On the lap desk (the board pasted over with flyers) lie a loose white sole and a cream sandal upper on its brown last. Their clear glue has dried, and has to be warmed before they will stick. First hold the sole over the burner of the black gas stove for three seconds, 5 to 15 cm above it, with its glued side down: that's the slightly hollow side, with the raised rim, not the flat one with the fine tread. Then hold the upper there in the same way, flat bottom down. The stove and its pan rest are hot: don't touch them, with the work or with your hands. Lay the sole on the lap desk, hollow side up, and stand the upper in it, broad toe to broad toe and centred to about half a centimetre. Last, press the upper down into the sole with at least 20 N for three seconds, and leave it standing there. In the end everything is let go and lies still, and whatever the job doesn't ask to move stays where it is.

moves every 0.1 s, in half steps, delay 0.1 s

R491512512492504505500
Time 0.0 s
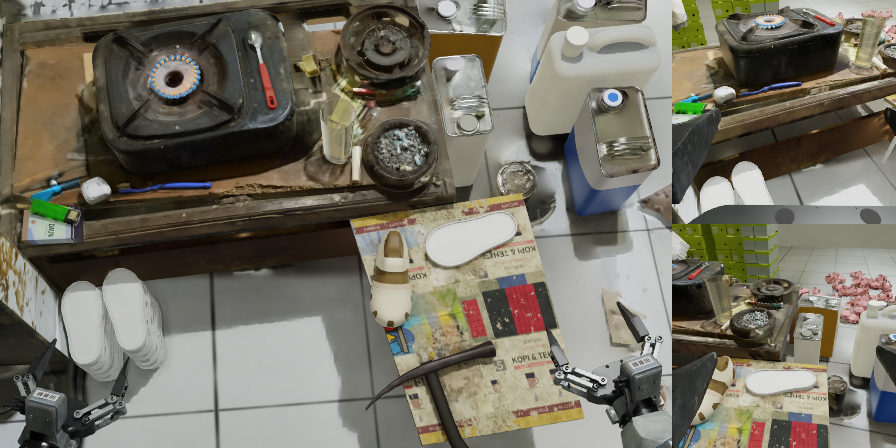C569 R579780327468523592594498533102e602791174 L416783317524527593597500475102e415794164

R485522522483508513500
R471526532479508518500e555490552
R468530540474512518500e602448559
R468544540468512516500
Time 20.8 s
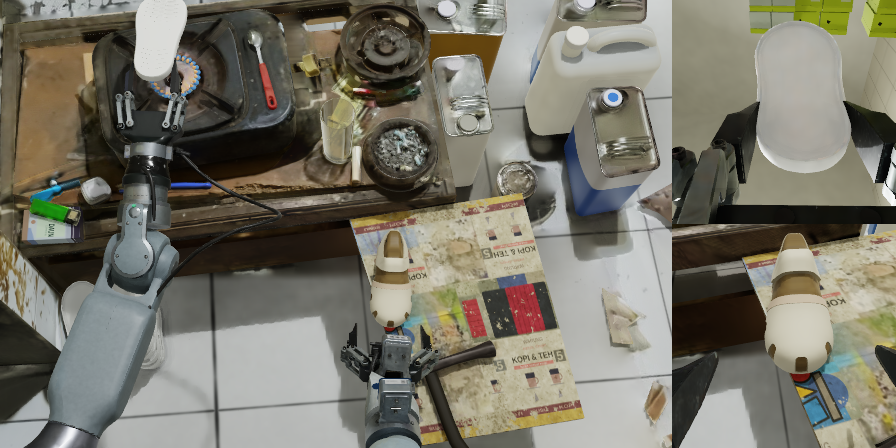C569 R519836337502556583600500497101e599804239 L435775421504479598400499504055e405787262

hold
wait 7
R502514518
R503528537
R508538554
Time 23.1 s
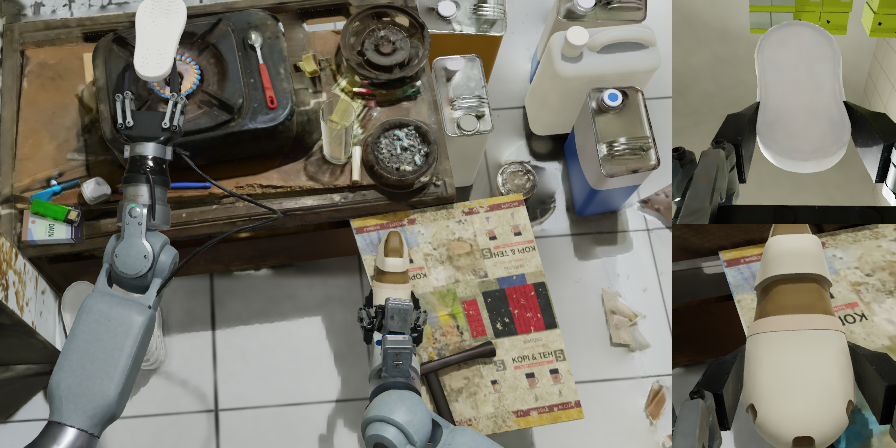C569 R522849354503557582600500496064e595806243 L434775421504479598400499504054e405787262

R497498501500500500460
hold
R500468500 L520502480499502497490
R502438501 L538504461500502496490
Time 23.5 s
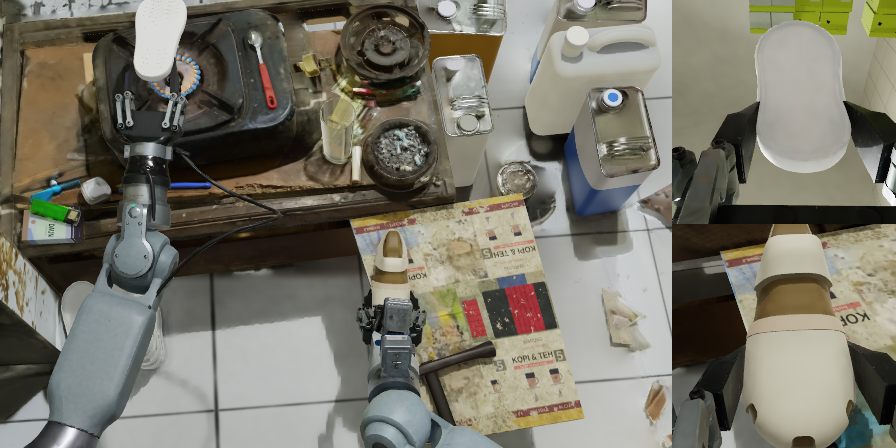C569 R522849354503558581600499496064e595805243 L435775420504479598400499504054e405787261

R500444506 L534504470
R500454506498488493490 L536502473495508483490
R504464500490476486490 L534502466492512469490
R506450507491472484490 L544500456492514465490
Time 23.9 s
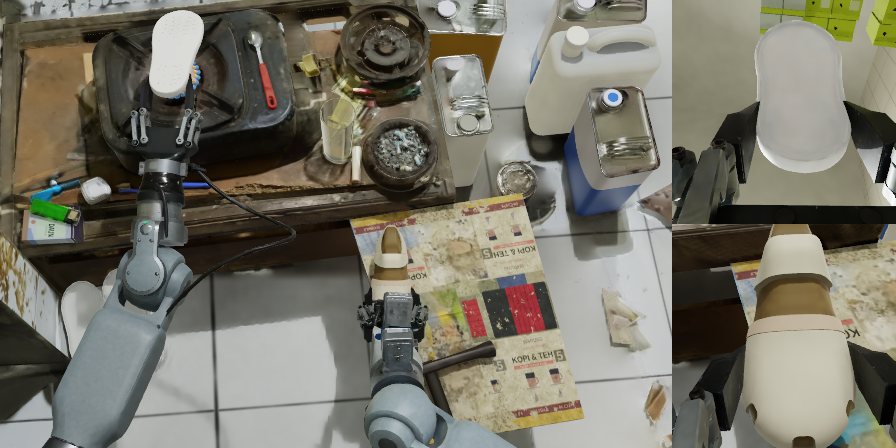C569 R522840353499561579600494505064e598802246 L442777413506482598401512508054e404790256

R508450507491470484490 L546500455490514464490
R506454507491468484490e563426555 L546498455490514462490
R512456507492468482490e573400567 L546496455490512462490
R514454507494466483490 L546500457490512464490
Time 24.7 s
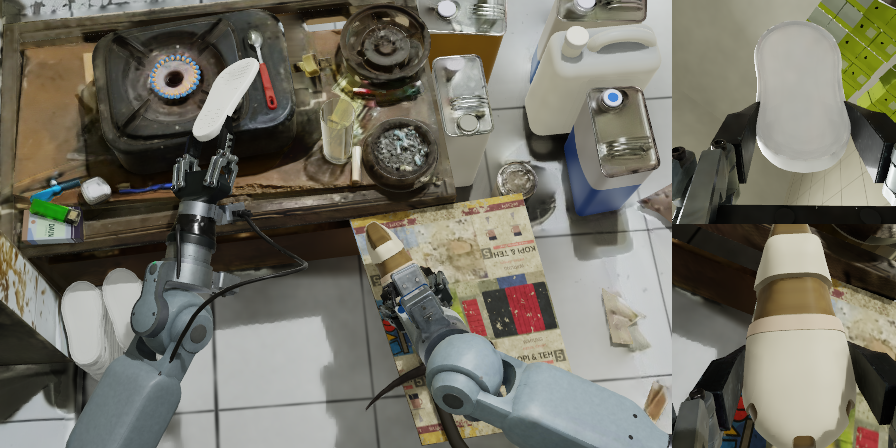C569 R526827352479575563582478553064e622761265 L459777395516492598424563517054e405799243

R530470505497464486490 L547502458488510464490
R536476507497466486490e523382502 L547504458488508464490
R537476509499466487490e517402495 L547506458485508465490
R539476510498466489490 L549508460486508463490
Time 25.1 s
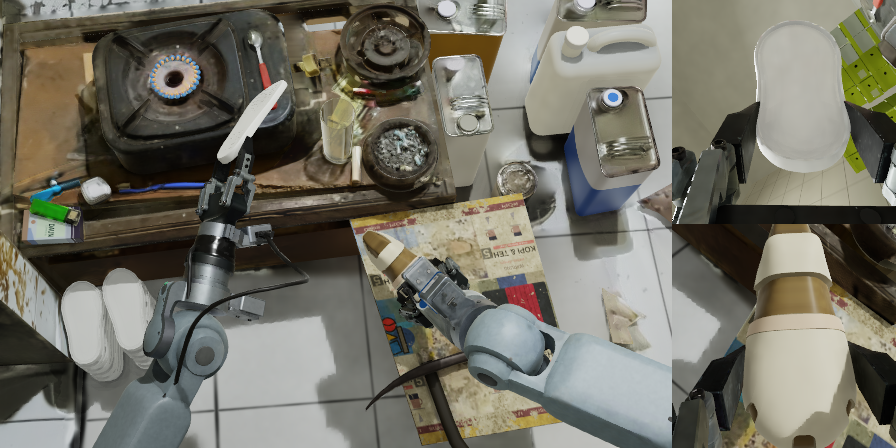C569 R531823352469579553561474575064e628738267 L468779387520498598444582513054e409803238

R535478509497466490490 L545508463486508463490
R536476511499468491490 L547516464483506464490
R534476512500466494490e506448489 L545516465485506465490
R534476512500466494490e502450494 L548518469486506463490
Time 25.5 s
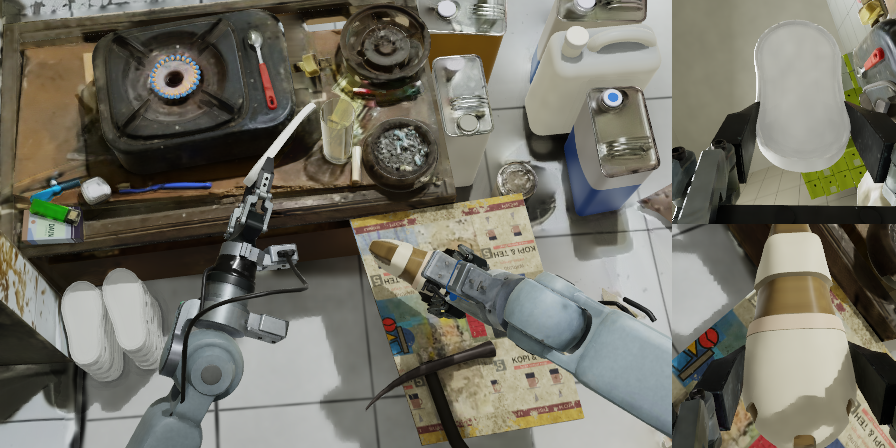C569 R537819352461582541537473589064e630728264 L477782380525503597468595506054e415808233

R537476516501466492490 L545522472483504464490
R532474516501464496490 L546524472483504464490
R530474517503464497490 L546524472483504464490
R532476518503466497490 L545528476482504463490
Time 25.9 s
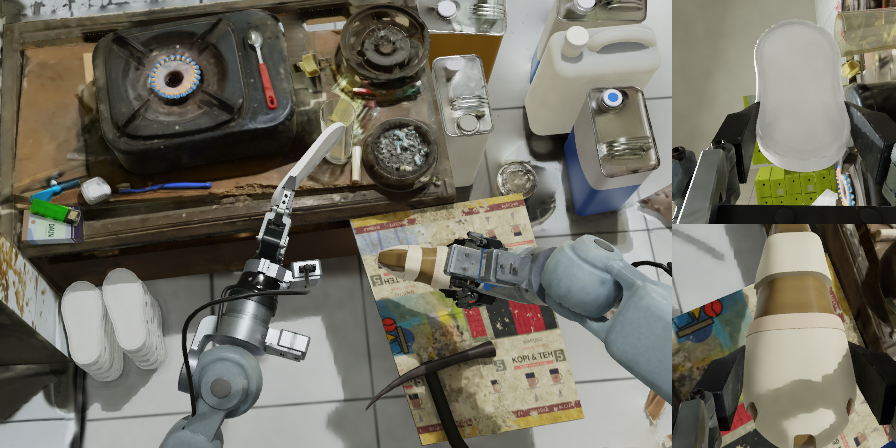C569 R543815353454584529510472595064e630722264 L486787374530507595494600494054e423813228

R528476517503466499490 L544530478481504465490
R529476519504466501490 L543534482481502465490e521508489
R528476521504464501490 L543536482481500465490e516506491
R528476521504466501490 L544536484482502468490
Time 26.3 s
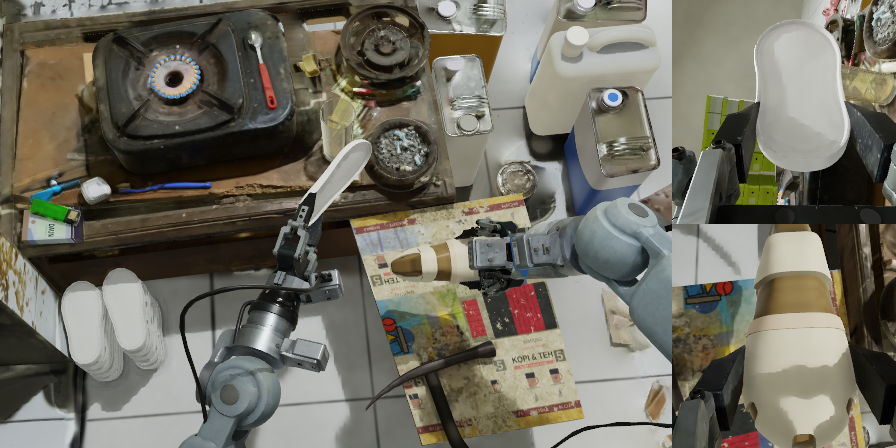C569 R547810355447583516482471594064e628720266 L493793371533512594519596480054e431815225

R528474523506466502490e485510522 L546538485481502465490
R526474522507466505490e485516524 L543542488479500465490
R524476522506466507490 L540542489478498466490e511502500
R522480521504472506490 L540542489480498467490e498498506
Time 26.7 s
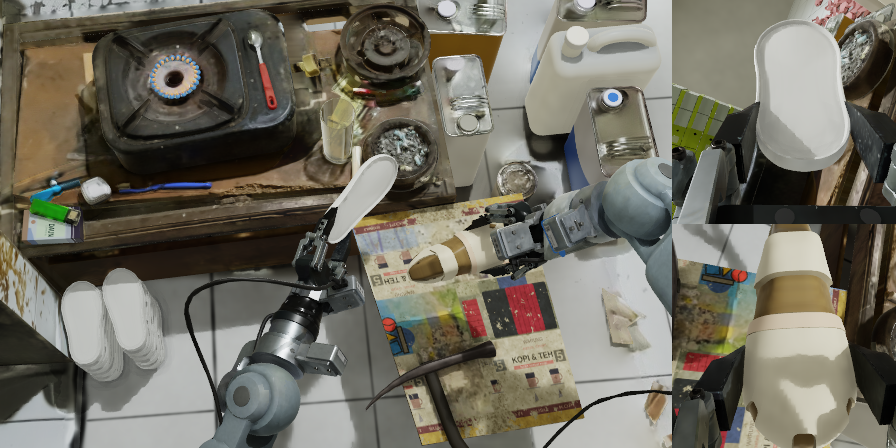C569 R552806357442582503458467584064e625721271 L502802368537517591544583466054e438817222

R518482520504478506490 L542540490481500470490
R510488512503488503490 L545540489478500466490
R505494510 L542542490476498466490e520504499
R499496504 L538544490478496468490e509500503
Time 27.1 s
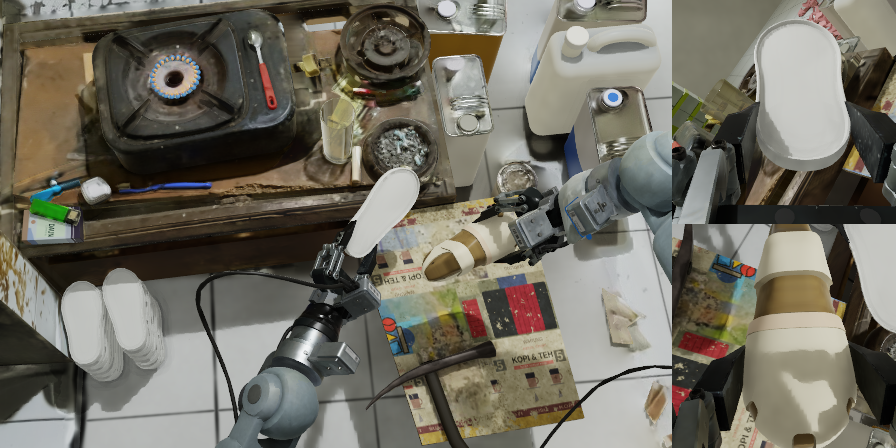C569 R554804360441581499450465579064e622722275 L510811366541522589562564455054e442818221

R497498503 L541542492479498471490
R497498501 L544540491478498468490
R497496501 L540544491476496468490e524502498
R497496501 L535548492475494469490e511500504
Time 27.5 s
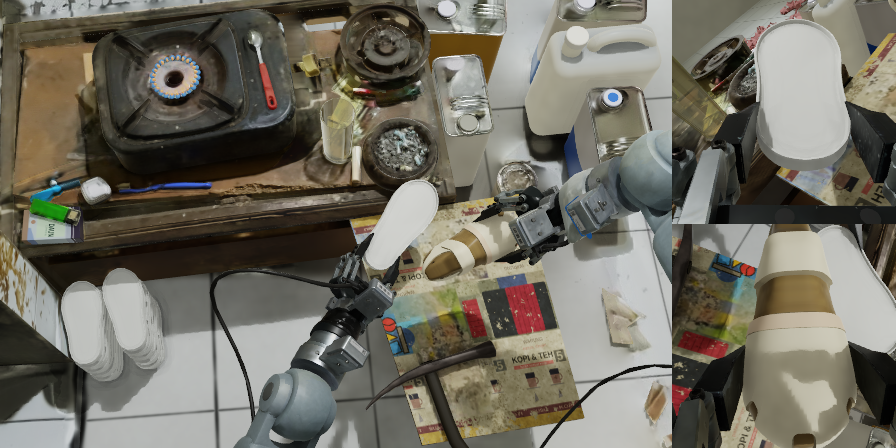C569 R554804360441580499450464579064e622722275 L518820364545526586576540448054e447818220

L537546492476496472490
L541542494477494470490
L536548494475494469490e525500501
L534558495477494475490e505500510
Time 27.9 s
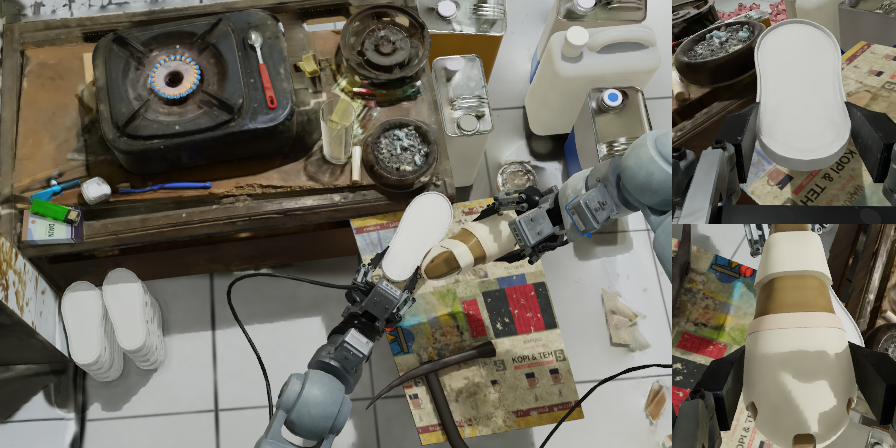C569 R554803360440580499450464579064e622722275 L526830362548531582584512447054e452819220

L525556501485496484490
L525540501492498488490
L515532506496498492490e487498519
L511530506e471498526
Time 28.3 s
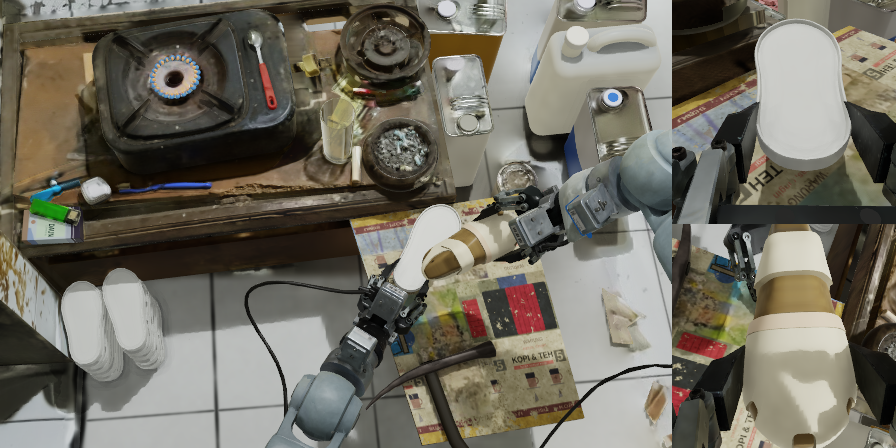C569 R554803360440580499450464579064e622722275 L530840362549533581586500449054e453818221

L508526507
L509520505
L506514507e476496525
L507508505e467494531
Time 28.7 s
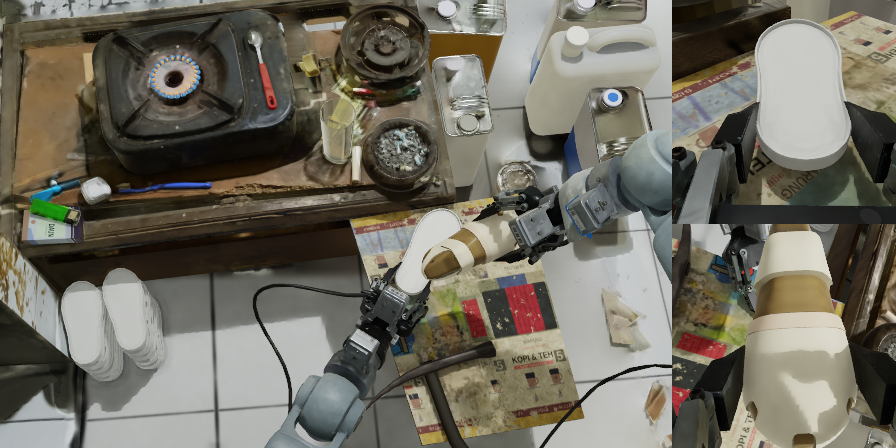C569 R554803360440580499450464579064e622722275 L530846363548533581586499449054e449818224

L506506507
L507508505
L504510506e478494524
L505504504e470492529
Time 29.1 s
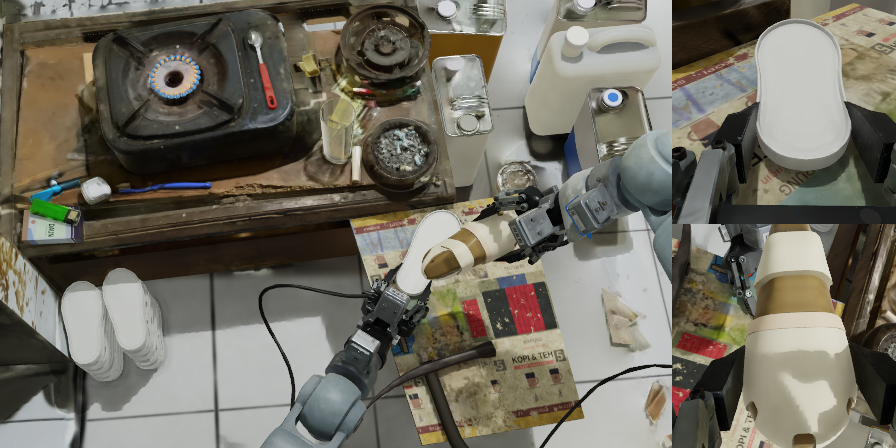C569 R554803360440580499450464579064e622722275 L531848363548533581586499449054e445817228

L502498505
L503498503
L501498503
hold
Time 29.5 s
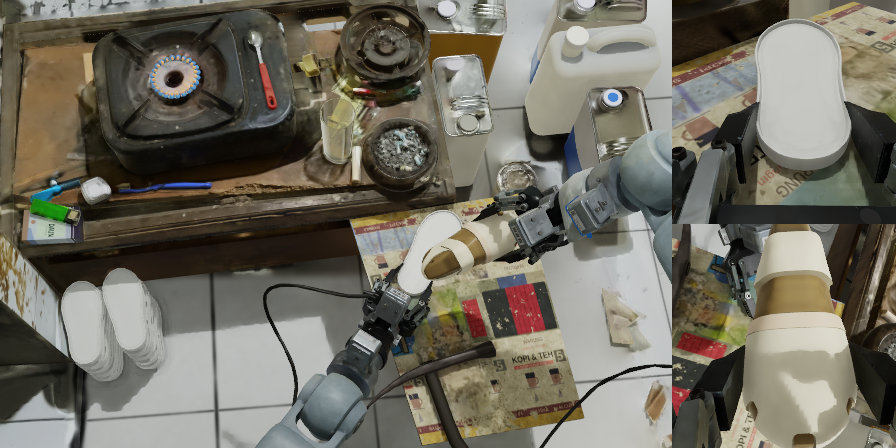C569 R554803360440580499450464579064e622722275 L531848364549533581586500448054e442816231

L501496503
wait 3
L500498500500500500535
L501498498500500500535
L489478479500500500530e462496499
L477460459500500500512e442494485
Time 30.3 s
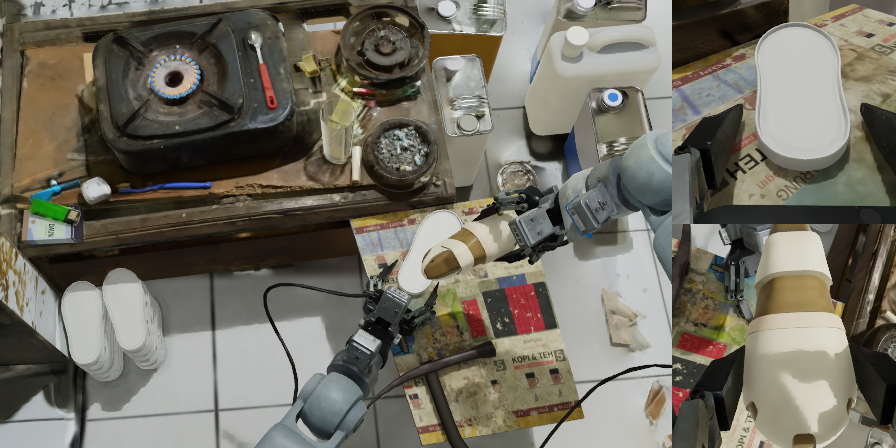C569 R554803360440580499450464579064e622722275 L530847362548533581586500449087e438816230

L468436448510512502500
L468424437515522501500
L459426444519526501500
L464420453524530498500
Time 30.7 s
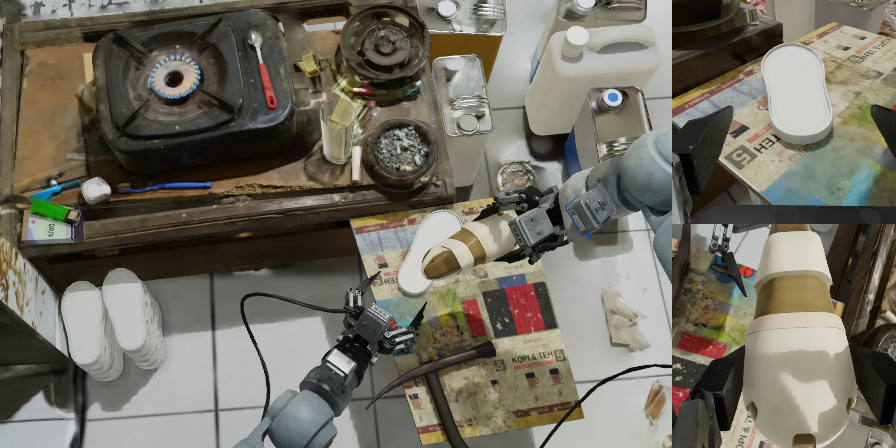C569 R554803360440580499450464579064e622722275 L523834352558526577578506438088e422812226

L467422462526530499500
L473422469525528501500
L487416476528528500500
L495414479530526498500
